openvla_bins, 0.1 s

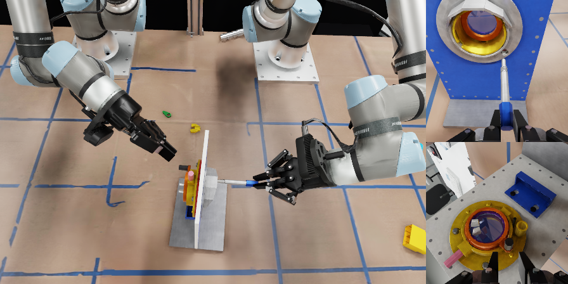R -99 27 633, 73 67 15, 3 -25 97, 24. L 111 98 668, -81 25 53, 6 -87 49, 16. Camera 814, 6 -49 -87

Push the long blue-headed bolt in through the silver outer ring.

128 128 128 128 128 128 88 128 128 128 128 128 128 1
